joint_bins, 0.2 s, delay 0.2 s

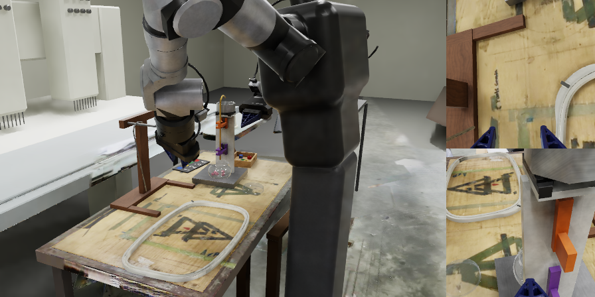R joints -34 -87 62 -101 12 -55 -33, 272 -159 171, 1 95 -31, 100 -1 1, 0. L joints -43 112 -77 -141 68 4 128, 266 207 148, 36 -57 -73, -92 -8 -39, 33. Camera -344 993 497, 49 -82 -30, -86 -52 0

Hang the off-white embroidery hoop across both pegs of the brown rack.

128 128 128 128 128 128 128 0 133 125 124 137 101 116 109 83
